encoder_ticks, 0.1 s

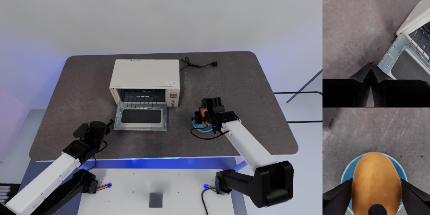R joints 13 70 48 -34 6 9, 310 -252 110, 53 1 -85, 2 -100 0, 61. L joints -26 47 28 -26 -26 -60, 256 259 117, 76 12 -64, 49 -74 45, 0. Camera -108 -38 865, 54 1 -84, 0 -100 -2
2199,2841,2591,1664,2121,2155,61,1752,2587,2365,1755,1757,1364,0

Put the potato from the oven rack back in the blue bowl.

2201,2850,2564,1701,2121,2156,44,1752,2587,2365,1755,1757,1364,0
